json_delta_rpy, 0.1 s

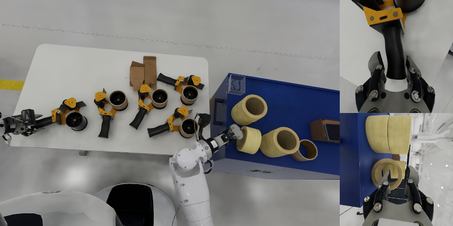R 323 -529 240, 43 -90 -8, 3 -7 100, 36. L 422 332 38, 32 -57 -76, -95 -21 -25, 54. Camera 154 -205 934, 34 -8 -94, -3 -100 8

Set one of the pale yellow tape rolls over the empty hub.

{"right": {"position": {"x": -2.1, "y": -9.1, "z": 1.1}, "rotation": {"roll": -0.2, "pitch": 0.0, "yaw": 0.2}}, "left": {"grip": 0.11}}
